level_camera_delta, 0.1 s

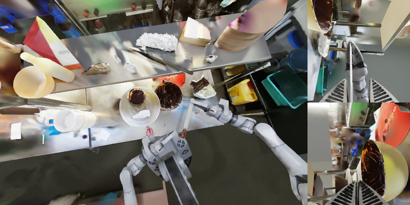R 261 718 102, -86 24 45, 21 97 -12, 2. L 125 699 -102, 77 -6 64, -9 -100 2, 38. Camera 920, -1 99 14, 100 1 0

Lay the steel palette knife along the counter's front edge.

R500500500500500500498 L508508496496504494501
